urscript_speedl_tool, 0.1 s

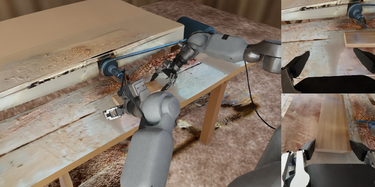R 72 679 910, -67 66 -34, -56 -16 81, 82. L -98 588 656, -51 59 63, 78 2 62, 100. Camera 698, 0 62 78, 100 0 0

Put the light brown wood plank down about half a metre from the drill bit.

speedl(in_tool([-0.012, 0.052, 0.001, -0.39, 0.16, 0.31]), a=5) # right
rq_move(150) # right
speedl(in_tool([-0.006, 0.051, 0.056, 0.14, -0.32, -0.02]), a=5) # left
rq_move(0) # left
